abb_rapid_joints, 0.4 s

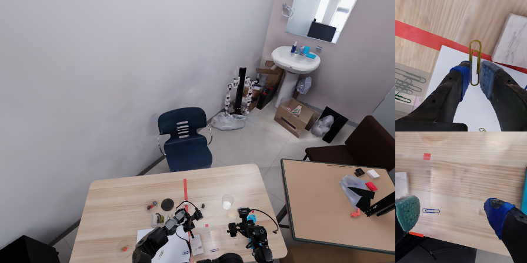R joints -30 45 25 112 65 6 -64, 229 -247 187, 45 29 -84, 13 -96 -26, 60. L joints -40 -6 64 62 -35 -20 72, 280 -7 65, 2 -13 -99, -93 -36 3, 8. Camera -83 -59 1281, 67 -4 -74, -9 -100 -3
T_ROB_R: MoveAbsJ [-29.8,45.4,25.0,112.5,65.0,6.2,-63.7], vmax, fine, tool0;
T_ROB_R: g_MoveTo 59.6;
T_ROB_L: MoveAbsJ [-39.9,-6.4,63.8,61.8,-35.1,-20.4,71.5], vmax, fine, tool0;
T_ROB_L: g_MoveTo 7.8;

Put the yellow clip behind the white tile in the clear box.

T_ROB_R: g_MoveTo 59.8;
T_ROB_L: MoveAbsJ [-39.6,-6.9,63.6,63.2,-35.3,-20.2,71.4], vmax, fine, tool0;
T_ROB_L: g_MoveTo 3.6;
